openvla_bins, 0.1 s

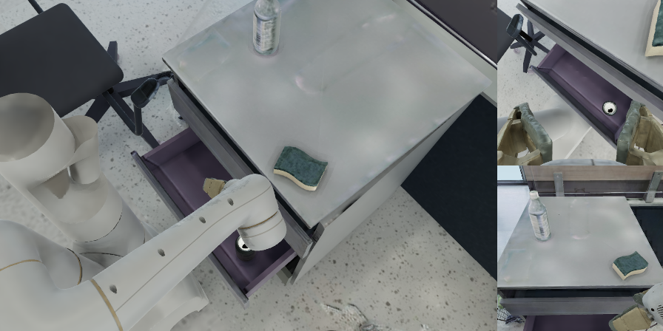R -31 57 1012, -15 -10 98, 94 29 17, 115. Camera 947, 0 -42 -91

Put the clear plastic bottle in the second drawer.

127 109 117 129 136 129 174
